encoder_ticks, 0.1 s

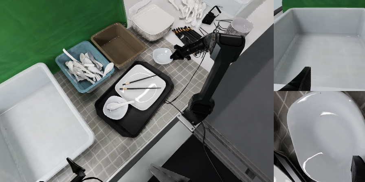R joints -55 116 -63 52 58 -40, 309 -488 34, 50 41 -77, -59 -49 -64, 13. L joints 1 1 -3 3 16 -1, 184 305 193, 98 3 -18, 3 -100 -2, 100. Camera 34 60 774, 31 -28 -91, -66 -75 0
1417,3370,1336,2639,2711,1596,13,2058,2057,2013,2078,2228,2032,100

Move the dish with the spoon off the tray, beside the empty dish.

1417,3370,1336,2640,2711,1595,13,2058,2057,2013,2078,2228,2032,100
